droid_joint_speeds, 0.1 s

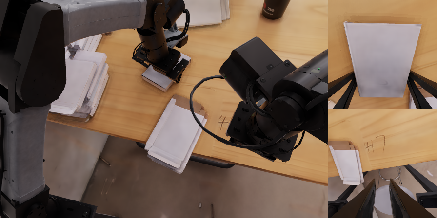R joints 46 91 69 -60 3 61, 220 -93 111, 13 7 -99, -25 -96 -10, 31. L joints -22 130 100 -53 0 0, 425 137 14, 10 -4 -99, -38 -92 0, 97. Camera 40 -10 558, 43 19 -88, 23 -97 -10

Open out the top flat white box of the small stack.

[0.15, 0.33, 0.23, 0.08, 0.00, 0.11, 0.77, 0.00, -0.05, 0.26, -0.36, 0.00, 0.00, 0.00]
